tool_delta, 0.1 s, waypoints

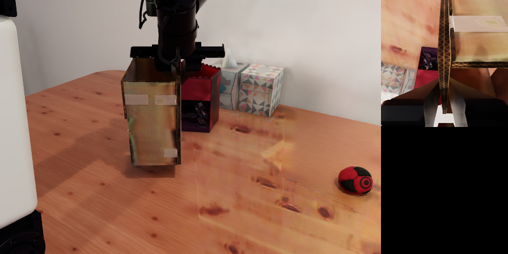R -23 198 571, -2 85 52, -100 -1 -3, 8. Camera 394, 0 47 88, 100 0 0

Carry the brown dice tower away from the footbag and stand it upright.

R500523499499500499492
